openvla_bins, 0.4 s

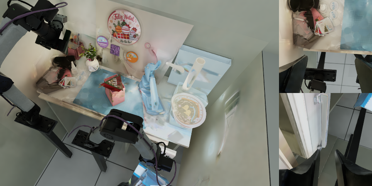R 24 323 990, 4 19 98, -31 94 -16, 27. L -393 -210 857, 6 8 99, 95 31 -8, 87. Camera 958, 9 -54 -84

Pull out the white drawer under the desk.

128 128 127 129 128 127 74 128 128 128 128 128 128 255
